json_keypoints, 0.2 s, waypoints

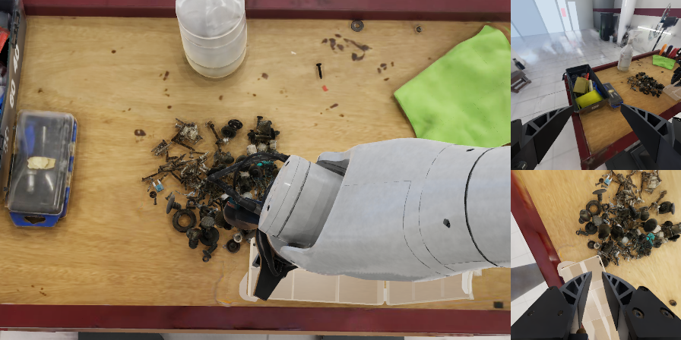R 292 -51 62, 3 15 -99, 92 -39 -3, 18. L 259 414 233, 75 -30 -59, -39 -92 -2, 90. Camera 162 -24 918, 26 0 -96, 2 -100 0
{"right": {"points": [289.1, -68.7, 180.1, 275.0, -43.4, 62.1, 309.7, -58.1, 60.9]}, "left": {"points": [168.5, 450.5, 303.1, 237.0, 363.4, 231.4, 280.1, 464.4, 234.0]}}

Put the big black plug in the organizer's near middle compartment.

{"right": {"points": [298.1, -61.4, 180.6, 283.6, -35.7, 62.6, 318.2, -53.5, 60.9]}}
